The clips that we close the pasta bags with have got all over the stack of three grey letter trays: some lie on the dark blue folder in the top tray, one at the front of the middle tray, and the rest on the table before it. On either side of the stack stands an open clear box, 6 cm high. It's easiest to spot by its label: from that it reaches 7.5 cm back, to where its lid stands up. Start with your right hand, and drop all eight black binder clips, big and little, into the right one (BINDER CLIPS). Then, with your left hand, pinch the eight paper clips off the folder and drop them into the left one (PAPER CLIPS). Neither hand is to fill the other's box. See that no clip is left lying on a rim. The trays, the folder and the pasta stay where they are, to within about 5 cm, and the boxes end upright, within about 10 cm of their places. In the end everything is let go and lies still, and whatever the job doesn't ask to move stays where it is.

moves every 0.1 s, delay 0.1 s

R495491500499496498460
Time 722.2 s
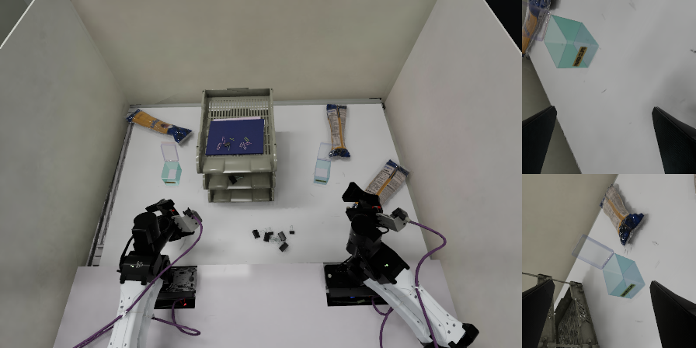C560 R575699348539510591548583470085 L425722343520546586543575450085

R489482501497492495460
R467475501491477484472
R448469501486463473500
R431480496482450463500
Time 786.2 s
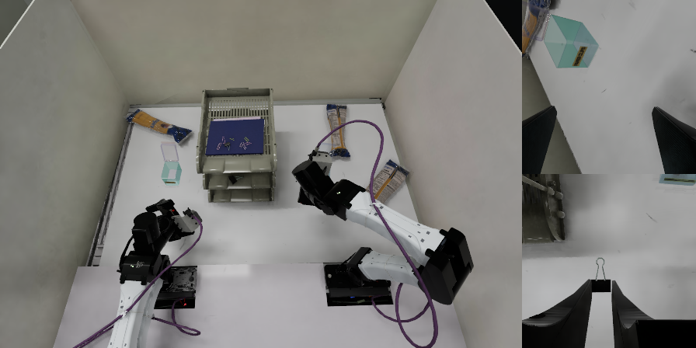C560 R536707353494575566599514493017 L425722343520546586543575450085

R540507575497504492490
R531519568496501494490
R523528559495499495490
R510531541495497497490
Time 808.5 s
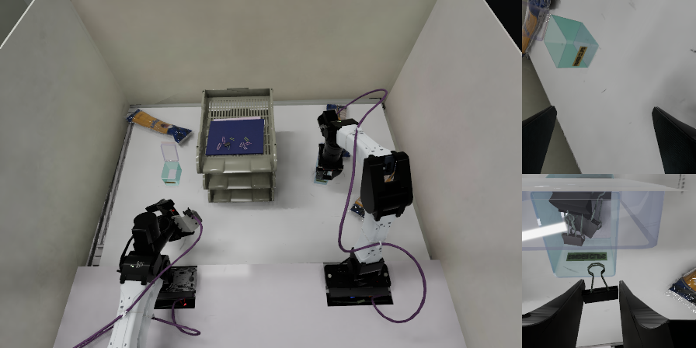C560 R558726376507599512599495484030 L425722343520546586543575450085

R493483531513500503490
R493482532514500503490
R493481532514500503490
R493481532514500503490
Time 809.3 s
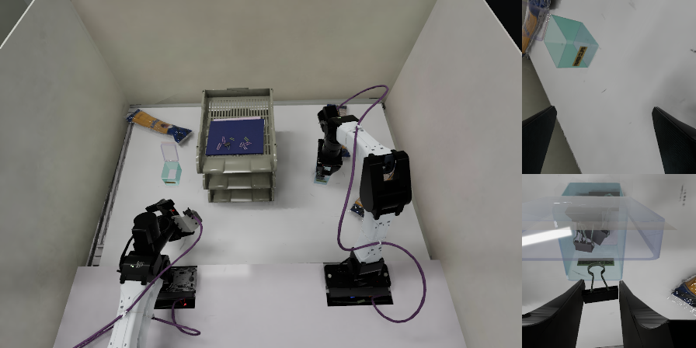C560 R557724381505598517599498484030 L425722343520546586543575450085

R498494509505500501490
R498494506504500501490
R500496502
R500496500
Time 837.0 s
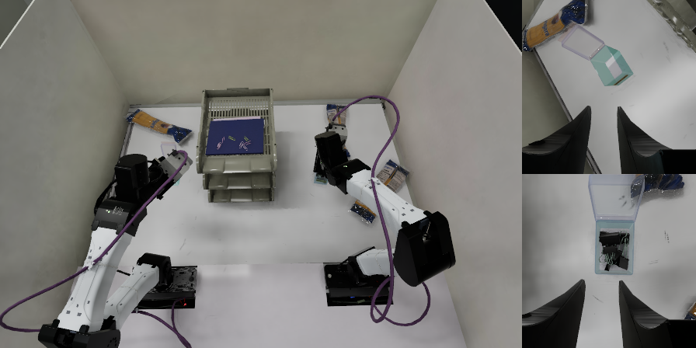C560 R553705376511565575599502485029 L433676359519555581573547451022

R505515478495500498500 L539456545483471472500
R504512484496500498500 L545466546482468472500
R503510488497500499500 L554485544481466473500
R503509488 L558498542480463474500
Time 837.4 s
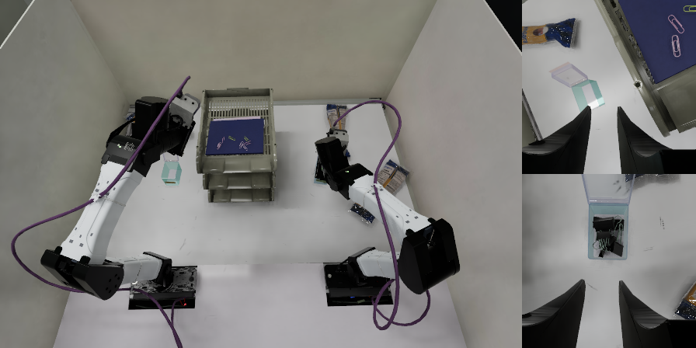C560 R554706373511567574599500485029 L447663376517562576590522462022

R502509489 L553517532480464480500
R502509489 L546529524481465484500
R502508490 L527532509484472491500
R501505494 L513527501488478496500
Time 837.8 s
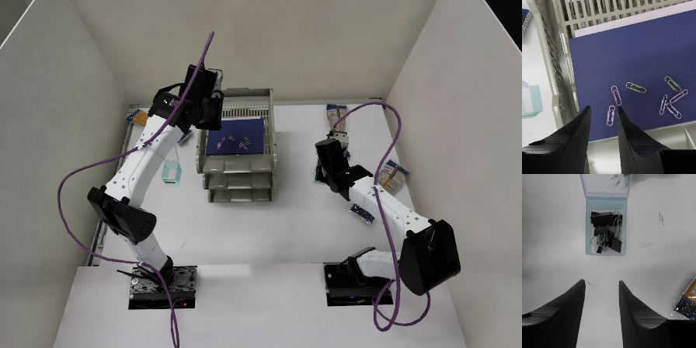C560 R554708371511568572599499485029 L469670391510575566599496490022

R501502497 L500517495493485499500
L495511494496489501500
L494505495498493502500
L494505495498495503500
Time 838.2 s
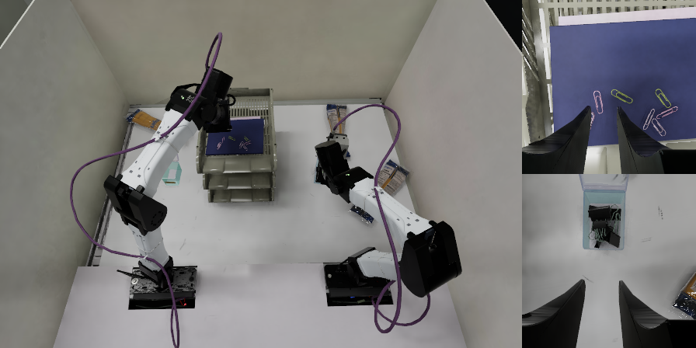C560 R554708370512568572599499485029 L470674391505578562600493501022

L494505495498497503500
L495505495498498504500
L495505495498498504500
L495505495498498504500
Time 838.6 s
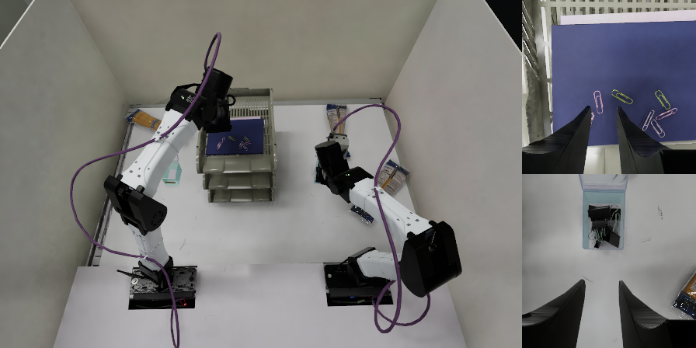C560 R554708370512568572599499485029 L470674391504578562600493503022

L496505495498499503500
L497504497
L497503498
hold
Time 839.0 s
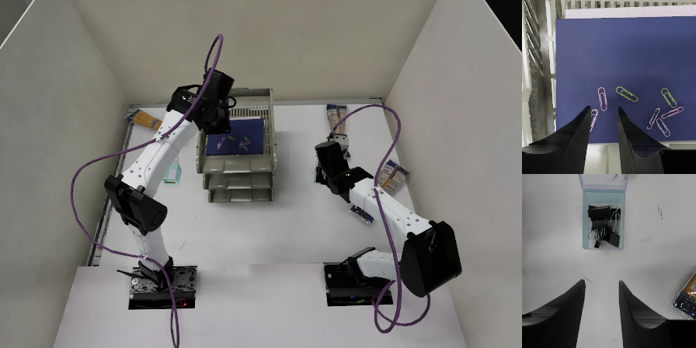C560 R554708370512568572599499485029 L469675390501579561600495504022

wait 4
L501505503499501501500
L501511505498502502500
L501519505496502503500
L501525504494502504500
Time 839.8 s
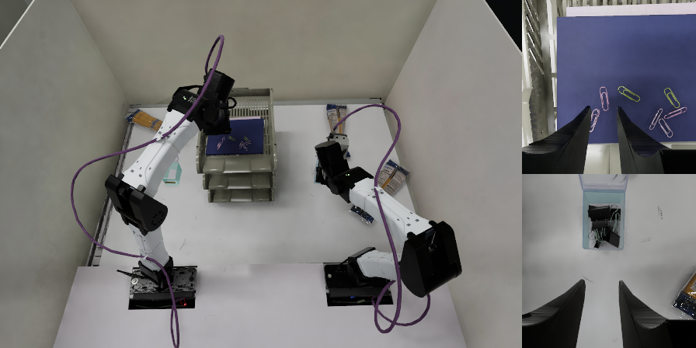C560 R554708370512568572599499485029 L469677390500580560600497504022

L501522504495502503500
L501516504496502502500
L500509503
L501505503
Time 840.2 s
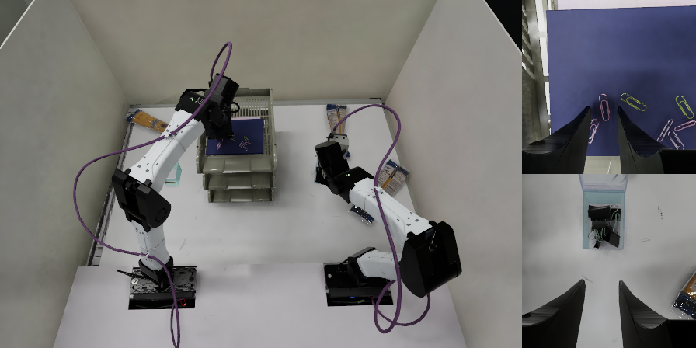C560 R554708370512568572599499485029 L469683390498583555600500504022

L501505502
L502504503
L502503504
L502504503
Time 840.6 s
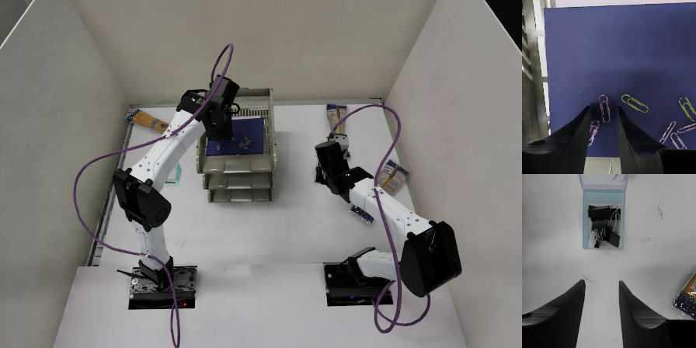C560 R554708370512568572599499485029 L469684390497584555600501503022

L502504503
L501504502
L501504502500501500495
L501504502500501500495
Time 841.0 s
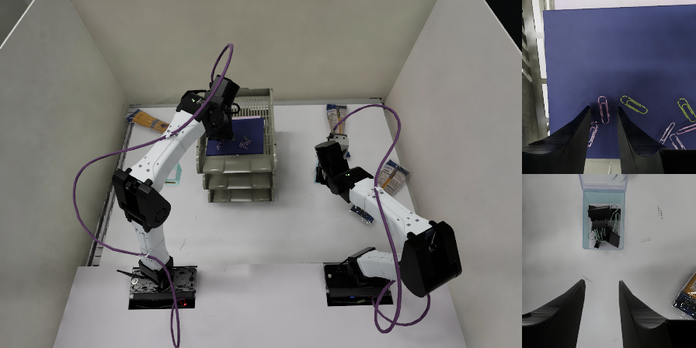C560 R554708370512568572599499485029 L469684390498583555600500503022

L501504501500501500492
L499504501499501500492
L499504500499501500493
L499504499498501501494
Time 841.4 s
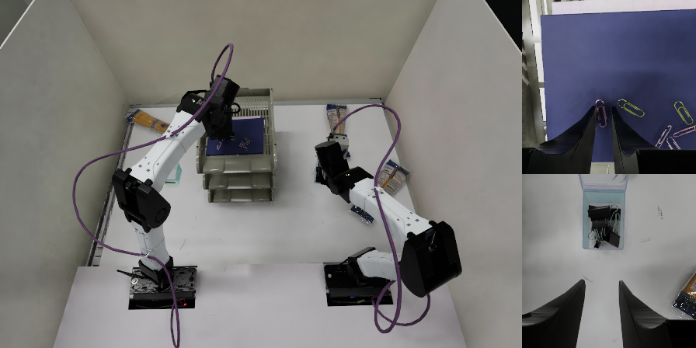C560 R554708370512568572599499485029 L470684391499582557600499503011

L498503498498501501495
L498504498498501501495
L498504498498501501495
L498503498498501501495
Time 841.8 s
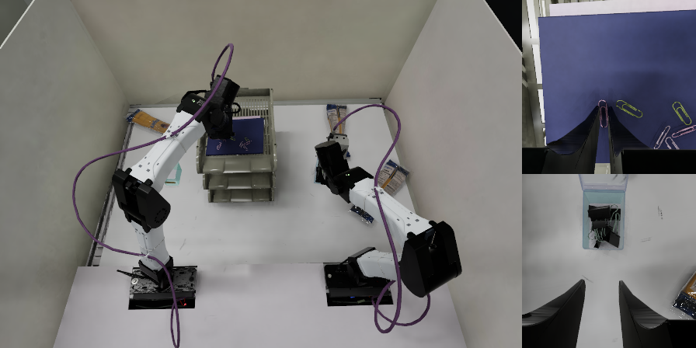C560 R554708370512568572599499485029 L470684391499582557600499502007

L498503498498500501495
L498497498498500501506
L498492498
L498491498
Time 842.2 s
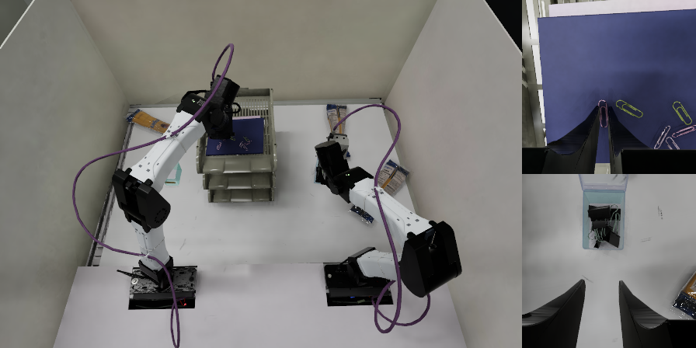C560 R554708370512568572599499485029 L470684391499583556600500502007

L499492499
L500492499
L501492500
L501492501
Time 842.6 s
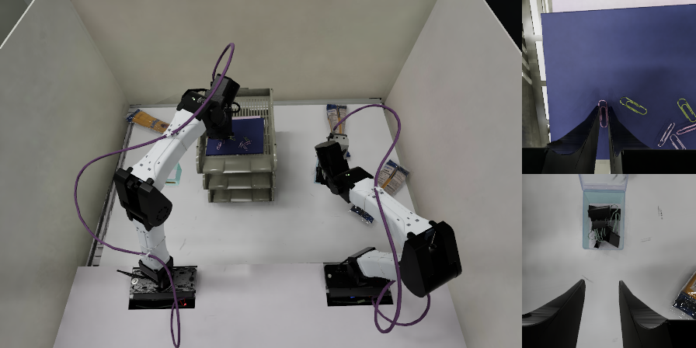C560 R554708370512568572599499485029 L469684390498584554600502502007

L502492502
L503492504503499498500
L503493504503499497500
L504493505504500497500
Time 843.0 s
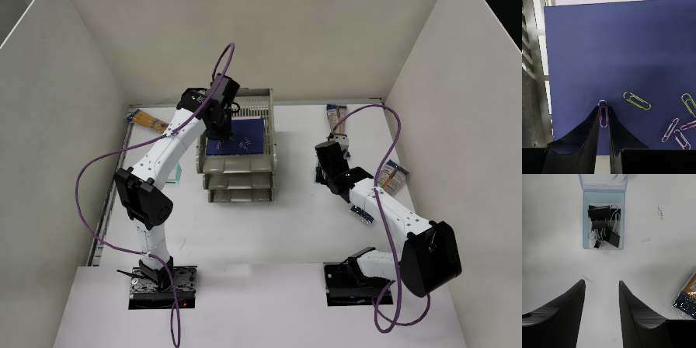C560 R554708370512568572599499485029 L468684389497585553600503502007

L503494505503500498500
L503494505503500498500
L503494504503500498500
L503496504503500498500
L502498503
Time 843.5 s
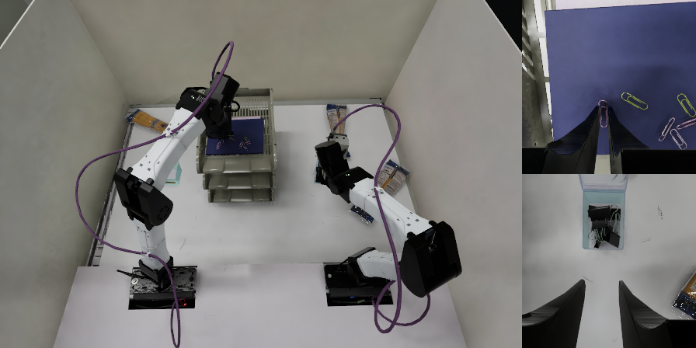C560 R554708370512568572599499485029 L469683390498584554600502501007

L501499501
hold
L499500498
L498501497
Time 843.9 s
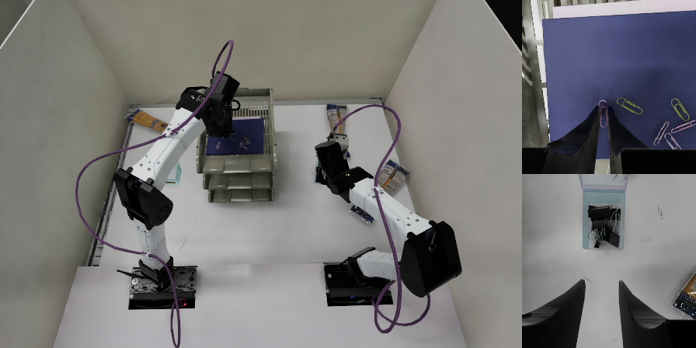C560 R554708370512568572599499485029 L470682391499583556600500501007

L498500497
L499500497
L499497498
L499496499
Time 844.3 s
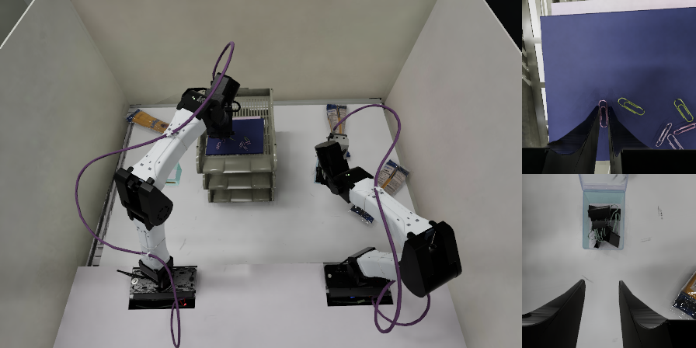C560 R554708370512568572599499485029 L469683391499584555600501501007

L499496499
L499498499
hold
hold
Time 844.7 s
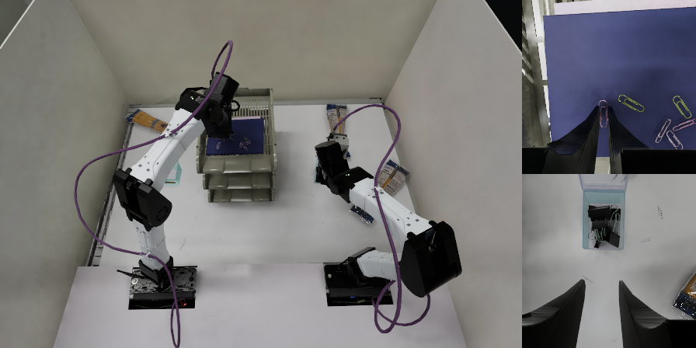C560 R554708370512568572599499485029 L469682391499583556600500501007

hold
L500497500
L500493500501500499500
L500484500504500498500
L500477500506500497500
L498467501508499495500
L496460502510498493500
L480449501514495489500
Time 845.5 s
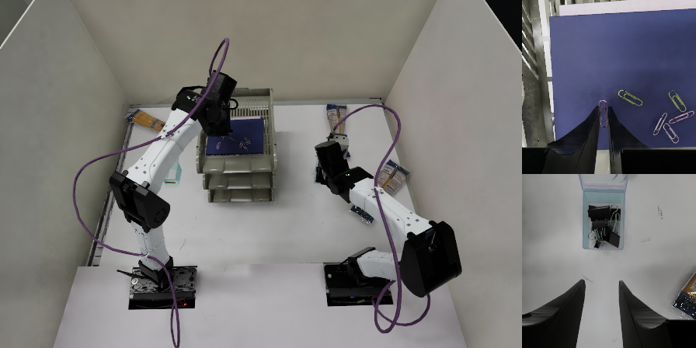C560 R554708370512568572599499485029 L469676391502580560600497502007

L463441499517492487500
L441456500516487487500
L428477503513484489500
L431519507503484494500
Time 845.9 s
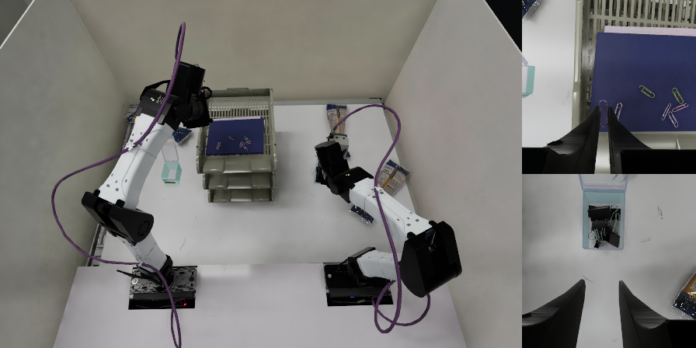C560 R554708370512568572599499485029 L454662389502571571598486511007

L440549513495486498500
L452570513489489500500
L457578510486491501500
L460578506485492501500
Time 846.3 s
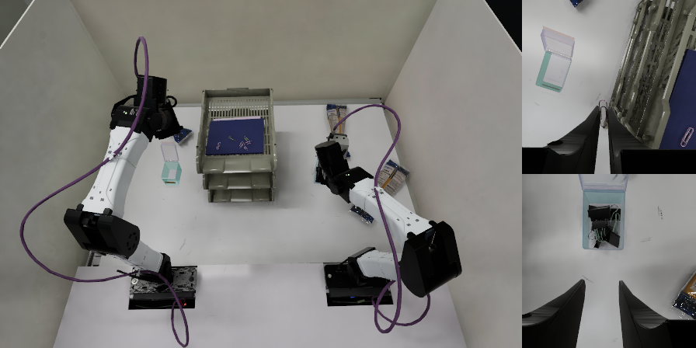C560 R554708370512568572599499485029 L432675388490575565594485532007

L462579504485493501500
L467582502483494501500
L471585499481495500500
L480572501483498500500
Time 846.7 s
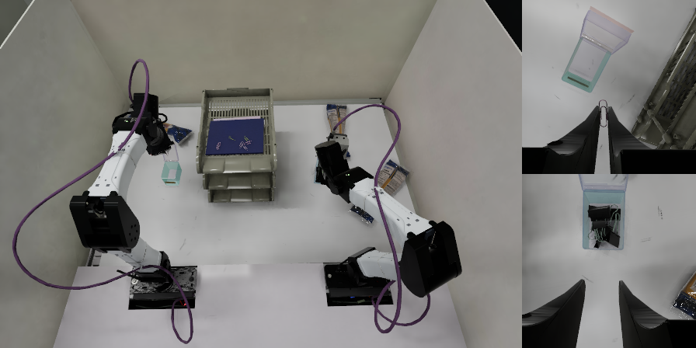C560 R554708370512568572599499485029 L418698386483585549590493544007

L487560503486500500500
L495543506490501500500
L498533506493502500500
L500526505494502500500
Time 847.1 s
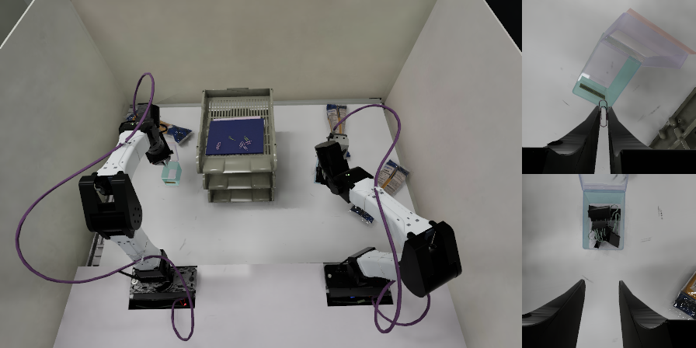C560 R554708370512568572599499485029 L414715386482591536588499547007

L500522504495502500500
L500518502496502500500
L500515502497502500500
L500513501497502500500
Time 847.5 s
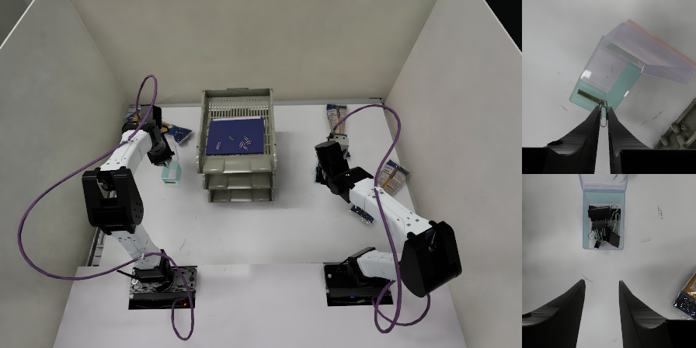C560 R554708370512568572599499485029 L414717386482592535588499547007

L500513500496501500500
L500513499496501500500
L500513499496501500500
L500511499496501500500
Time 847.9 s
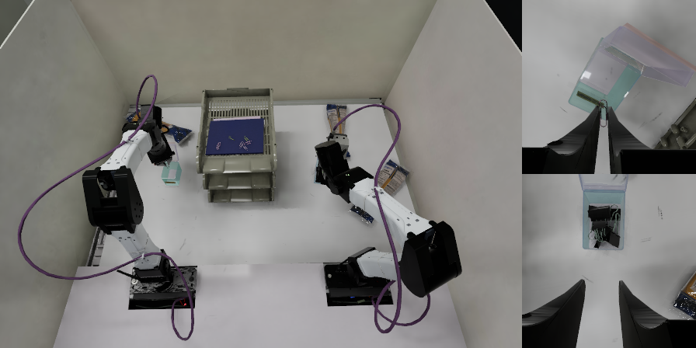C560 R554708370512568572599499485029 L414719387482592534588500547007

L500507500
L500503500
hold
L500498501
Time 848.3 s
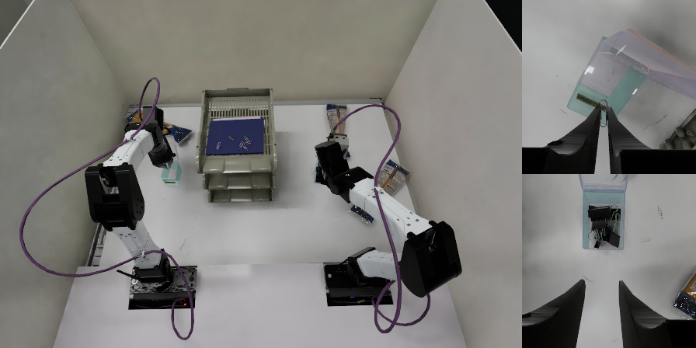C560 R554708370512568572599499485029 L414721386482593532589501546006

L500498501
L500498501
L500498501
L500498501
L500498501
L500498501
L500498501
L500498501501500500516
L500498500501500500516
L500499500500500500512
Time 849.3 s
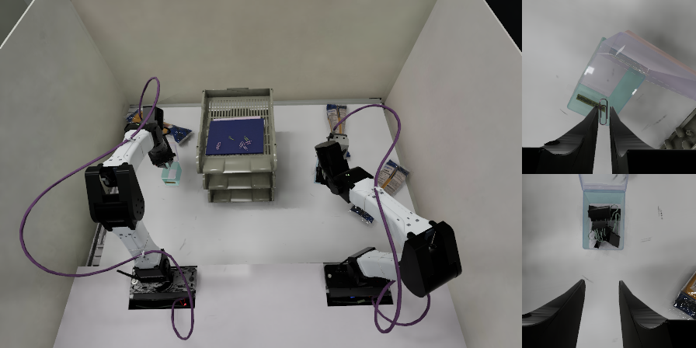C560 R554708370512568572599499485029 L414721386482593532589501546015

hold
hold
hold
L502489499503501500500
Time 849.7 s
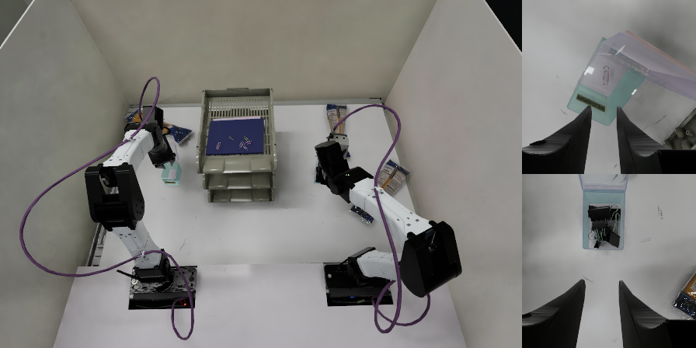C560 R554708370512568572599499485029 L414721386482593532589501546022

L503479498506501500500
L511454503513505500500
L520432508519508501500
L531415511523512501500
L541409514525515501500
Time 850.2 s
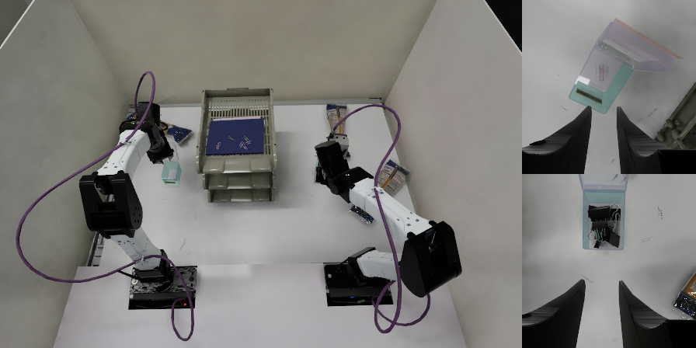C560 R554708370512568572599499485029 L415709388483589543590496543022

L548412510523517500500
L550418504521518500500
L556426497517521501500
L562431492515524502500
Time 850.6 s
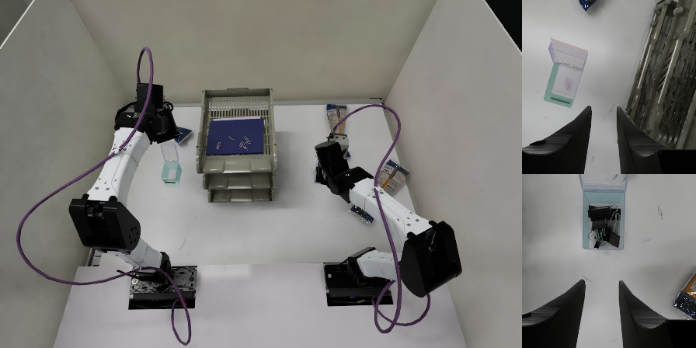C560 R554708370512568572599499485029 L430681393492574567596487525022

L573453486507529504500
L581473481501533507500
L573507479492532510500
L562537481485528513500
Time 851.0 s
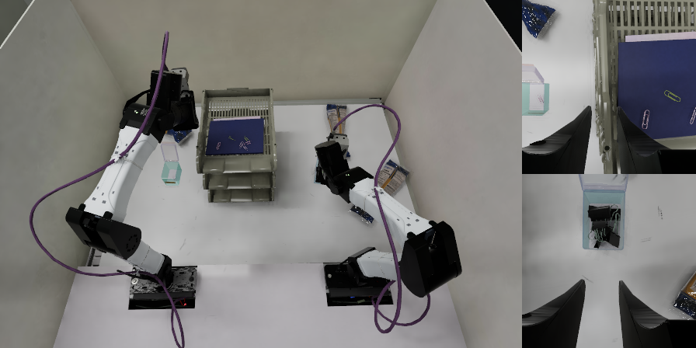C560 R554708370512568572599499485029 L453663389511566575599489495022

L538550486483519513500
L521545490485512511500
L509529493491507507500
L504519494495504504500
